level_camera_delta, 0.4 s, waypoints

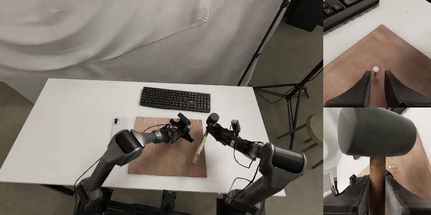R 255 827 426, -59 44 68, 44 88 -19, 19. L 154 907 472, 57 65 50, 66 0 -75, 16. Camera 946, 1 83 56, 100 -1 0

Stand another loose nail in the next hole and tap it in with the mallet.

R488500504501495499481 L475461490484489503501
